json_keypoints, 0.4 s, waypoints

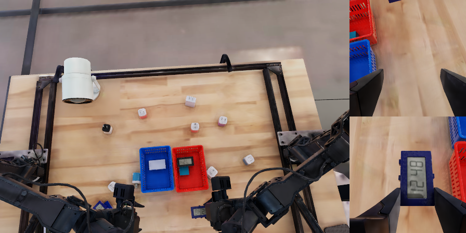R -168 -125 102, -1 60 -80, 100 2 1, 33. L -171 84 138, -2 -61 -79, -98 18 -11, 59. Camera -152 -25 942, 33 -2 -94, -8 -100 0
{"right": {"points": [-167.6, -196.4, 198.1, -194.9, -125.3, 101.7, -142.1, -124.0, 102.2]}, "left": {"points": [-168.8, 157.4, 232.7, -209.6, 91.1, 133.2, -132.3, 77.2, 142.1]}}

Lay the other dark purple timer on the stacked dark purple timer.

{"right": {"points": [-178.2, -156.4, 199.4, -187.1, -84.3, 103.3, -167.1, -84.4, 103.5]}, "left": {"points": [-175.2, 138.8, 224.5, -217.3, 59.8, 135.3, -138.2, 52.4, 140.0]}}
